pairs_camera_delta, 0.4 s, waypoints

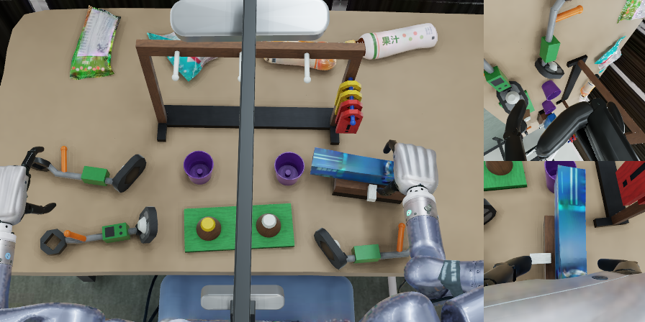R 289 20 1217, -43 9 90, 18 -97 18, 73, tips -15 76 146, -25 135 154, -27 73 96, -43 81 86, -57 79 69. L -384 36 1171, 64 -23 73, -15 -97 -18, 99, tips 29 60 145, 40 150 147, 37 72 86, 53 78 76, 67 77 62. Camera 1278, 0 -38 -93

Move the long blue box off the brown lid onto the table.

R: position x=-24 y=-15 z=+20 rotation rx=-6.1 ry=+1.5 rz=+1.4 grip=-6 thumb thumb_x=+0 thumb_y=+1 thumb_z=-1 index index_x=+0 index_y=-2 index_z=+0
